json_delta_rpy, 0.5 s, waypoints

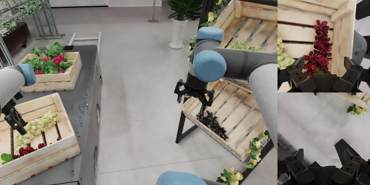R 337 -250 289, 0 2 -100, -68 -73 -2, 85. L 406 453 185, -19 -30 -94, -84 -45 31, 85. Camera -129 31 738, 79 -11 -61, -14 -99 0

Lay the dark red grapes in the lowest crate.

{"right": {"position": {"x": -0.1, "y": 0.0, "z": -0.1}}, "left": {"position": {"x": 4.5, "y": 15.5, "z": -10.8}, "rotation": {"roll": -0.6, "pitch": 1.4, "yaw": -2.0}}}
